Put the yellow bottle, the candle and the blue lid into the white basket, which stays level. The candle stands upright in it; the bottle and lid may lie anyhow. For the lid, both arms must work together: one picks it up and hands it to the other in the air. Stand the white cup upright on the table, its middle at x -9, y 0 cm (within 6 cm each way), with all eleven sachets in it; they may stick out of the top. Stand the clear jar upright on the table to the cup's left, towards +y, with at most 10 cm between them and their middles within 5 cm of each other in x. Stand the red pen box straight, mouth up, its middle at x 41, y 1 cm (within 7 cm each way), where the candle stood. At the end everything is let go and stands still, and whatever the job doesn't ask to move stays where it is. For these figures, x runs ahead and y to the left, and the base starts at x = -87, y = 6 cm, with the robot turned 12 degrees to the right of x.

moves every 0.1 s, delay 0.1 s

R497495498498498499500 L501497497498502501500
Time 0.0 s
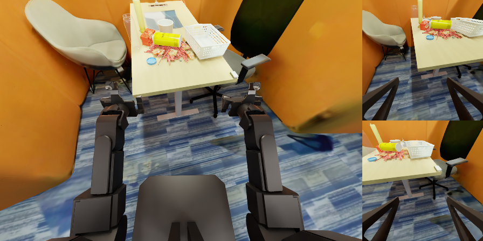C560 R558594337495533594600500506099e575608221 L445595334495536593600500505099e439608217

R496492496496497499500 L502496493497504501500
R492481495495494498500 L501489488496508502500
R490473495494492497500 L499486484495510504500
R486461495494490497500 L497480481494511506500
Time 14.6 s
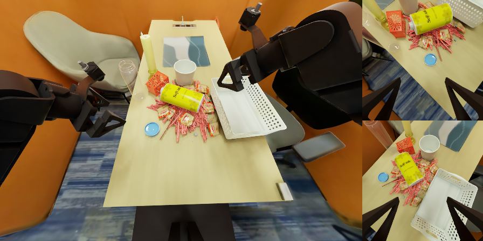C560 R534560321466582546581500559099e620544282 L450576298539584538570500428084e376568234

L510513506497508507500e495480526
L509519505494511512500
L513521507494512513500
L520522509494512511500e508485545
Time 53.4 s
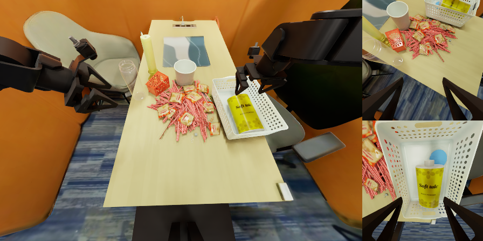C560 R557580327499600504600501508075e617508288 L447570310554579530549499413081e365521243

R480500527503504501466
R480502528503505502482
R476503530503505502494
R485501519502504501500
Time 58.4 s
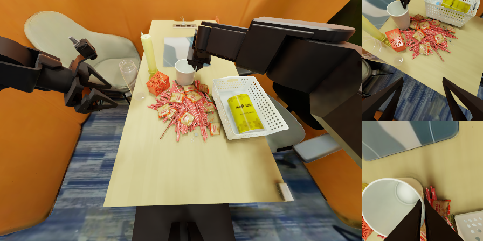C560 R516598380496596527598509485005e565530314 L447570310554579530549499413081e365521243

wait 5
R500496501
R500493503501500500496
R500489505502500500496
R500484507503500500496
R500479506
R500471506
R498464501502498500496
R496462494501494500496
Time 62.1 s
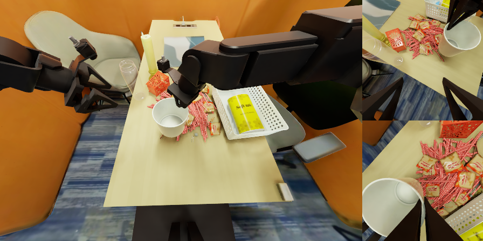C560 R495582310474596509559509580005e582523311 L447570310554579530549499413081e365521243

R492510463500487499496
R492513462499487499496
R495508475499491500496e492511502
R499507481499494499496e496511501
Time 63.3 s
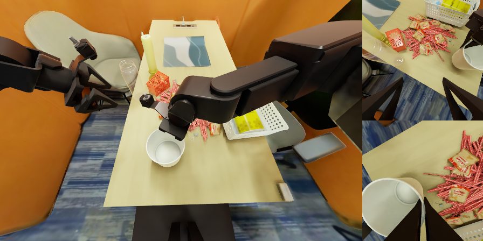C560 R489590289472596502536509593005e572530313 L447570310554579530549499413081e365521243

R500505489500497499496
R500504491500497499496
R501502493
R502501496
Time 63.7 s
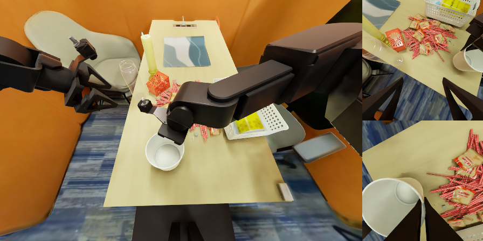C560 R489591287473596501533508594005e570531313 L447570310554579530549499413081e365521243

R503500497
R503500497
R503500497
R502501498
hold
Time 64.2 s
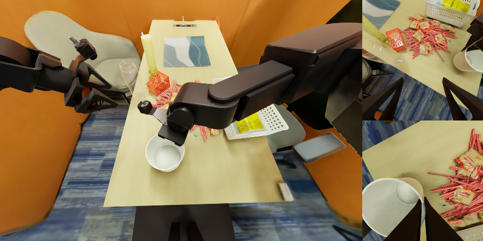C560 R489591286473596501532509594005e570531313 L447570310554579530549499413081e365521243

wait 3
R501501500
R500503500
R500506500
R500508500
R500507501
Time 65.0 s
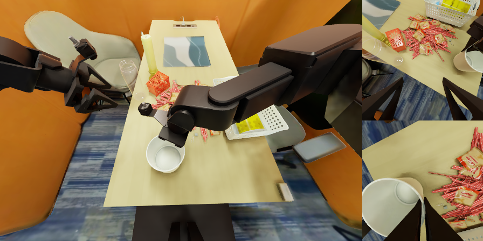C560 R489593285473596500531509595005e570532313 L447570310554579530549499413081e365521243

R500506502
R499507504
R499507504
R500506504
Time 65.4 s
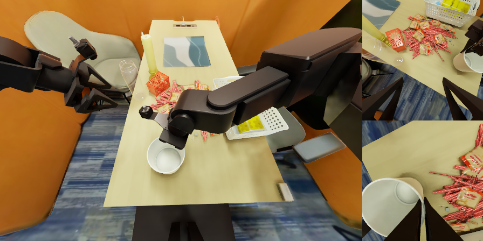C560 R489595285473596500531509595005e570533313 L447570310554579530549499413081e365521243

R500505504
R500504504
R500503503
R499501504
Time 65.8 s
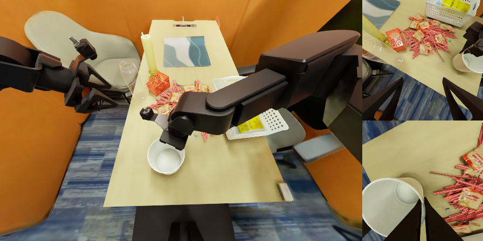C560 R489596285473596500531509595005e570534313 L447570310554579530549499413081e365521243

R499501504
R500501504
R500501504
R500500502
R500500502
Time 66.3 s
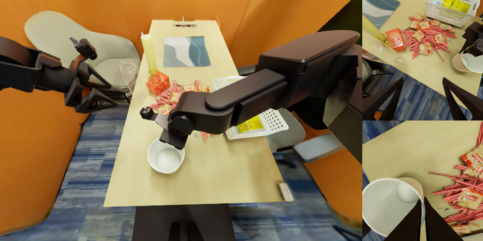C560 R489597285473596500532509594005e570534313 L447570310554579530549499413081e365521243

hold
hold
R500500500500500500522
R500500500500500500522
R500500500500500500517
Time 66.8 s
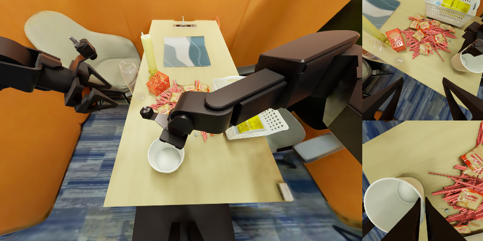C560 R489597286473596500532509594016e570534313 L447570310554579530549499413081e365521243

hold
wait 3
R501495500
R502491500
R503482500
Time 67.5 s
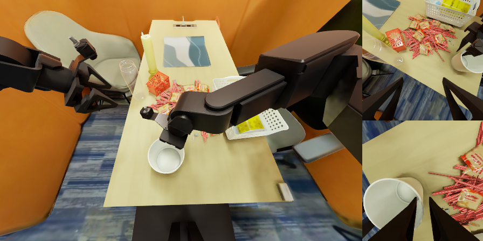C560 R489597286473596500532509594025e570534313 L447570310554579530549499413081e365521243

R504474500
R505469502
R505468504
R504474503
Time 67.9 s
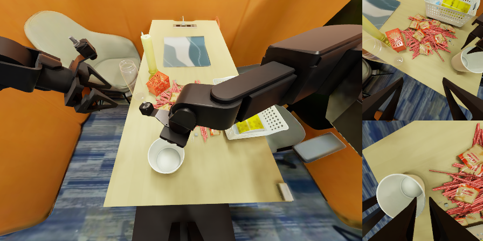C560 R491589285474596499532510594025e572531313 L447570310554579530549499413081e365521243

R503479502
R502486502
R502490503
R502492502
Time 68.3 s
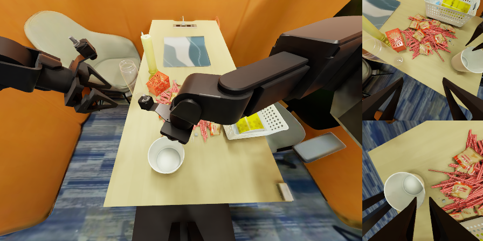C560 R491586285473596499532510594025e573528313 L447570310554579530549499413081e365521243

R502492502
R502492502
R501492503
R501494502
R501497500
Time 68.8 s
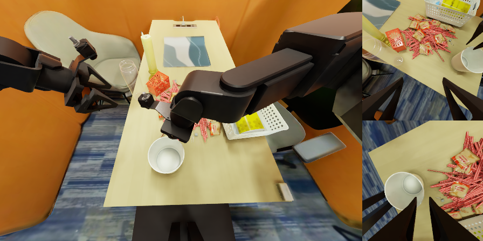C560 R491584286473596500532509594025e573527313 L447570310554579530549499413081e365521243

R501499500
hold
hold
hold
R503500507500499499540
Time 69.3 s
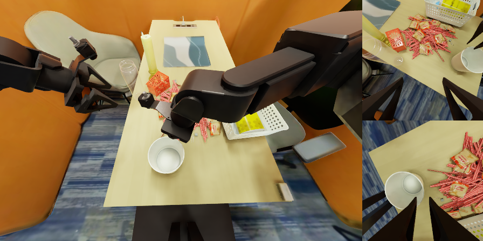C560 R492584285473596500532509594025e575526313 L447570310554579530549499413081e365521243

R506500514500498498540
R511500530500499496529
R514501538500499494510
R509501531501502496500
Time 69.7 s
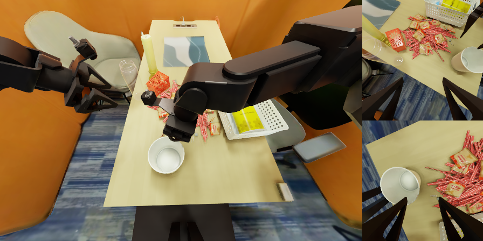C560 R495584290477597497525509596066e578523312 L447570310554579530549499413081e365521243

R509503530501501496500
R512505529499497495500e506484497
R517505542500500494500e508479496
R514504534502501495500
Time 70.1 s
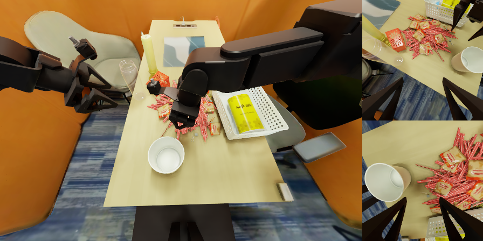C560 R498584300482598496521508597068e582519311 L447570310554579530549499413081e365521243

R512507529500501495500
R514509528499497494500
R517508540500499493500
R513506531501502495500e496485500
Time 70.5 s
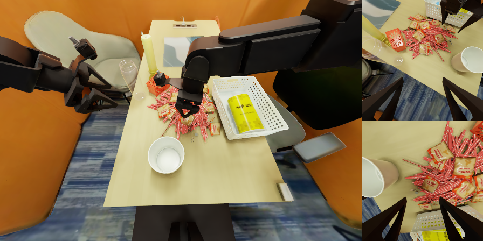C560 R503585311488599495517507598068e583514310 L447570310554579530549499413081e365521243

R513507530501501495500e494485501
R516507531500497493500
R517509540500499493500
R510508528501500496500
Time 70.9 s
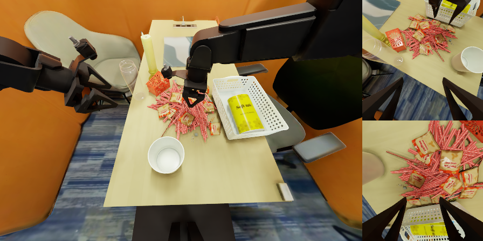C560 R509587324496600494514506599068e582510310 L447570310554579530549499413081e365521243

R508507527501499495500
R511508529500496494500e481490505
R514509540501498493500e477489506
R511504530501500494500
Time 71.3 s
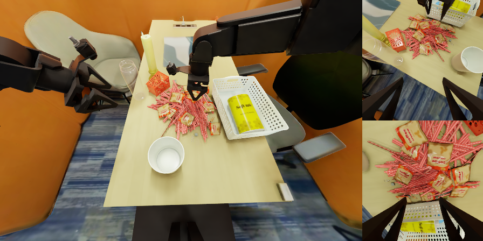C560 R513589335502600494509505599068e579509311 L447570310554579530549499413081e365521243

R510506528501500495500
R512509528499496494500
R514511537500497493500
R510510527501500495500e480501505
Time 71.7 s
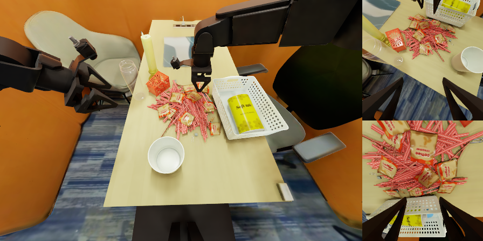C560 R518588346508600496504504600068e573507312 L447570310554579530549499413081e365521243

R511515524500500495500e479506505
R513517523499496493500
R511515530500498494500
R508517518499500495500
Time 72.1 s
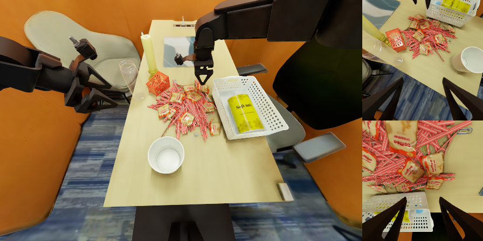C560 R522590357513599497500503600068e567508313 L447570310554579530549499413081e365521243

R508520512499500495500
R507519510499498496500
R505518510499499496500
R504517507498499496500
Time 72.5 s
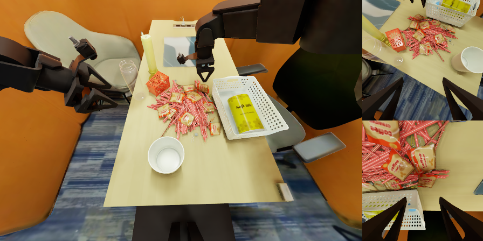C560 R525593362517598497499503600068e562511314 L447570310554579530549499413081e365521243

R503516505498499497500
R502514502
R503515500499500497500
R502517500499498497500
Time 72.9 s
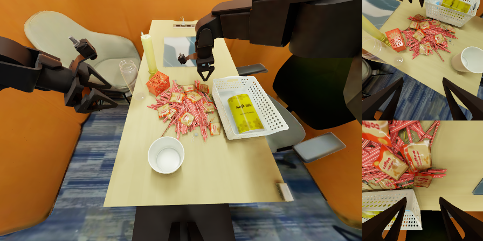C560 R526594365519598497499503600068e558513315 L447570310554579530549499413081e365521243

R501519500498498497500
R500519499498499497500
R500515498
R500512497
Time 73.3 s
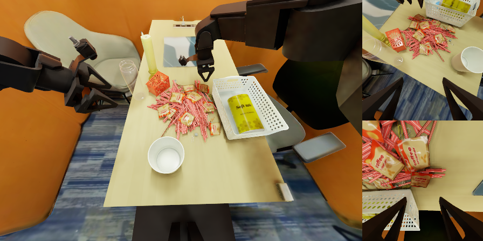C560 R527596366521598498498503600068e556515315 L447570310554579530549499413081e365521243

R499511496
R498511496
R498512495
R498512495
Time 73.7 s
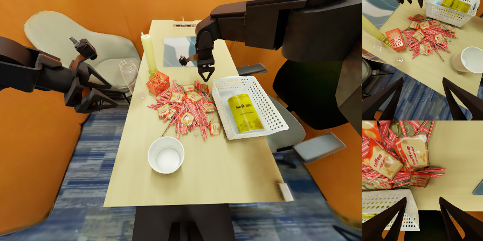C560 R527596367522598498498503600068e556516315 L447570310554579530549499413081e365521243

R498510495
R499505498
hold
hold
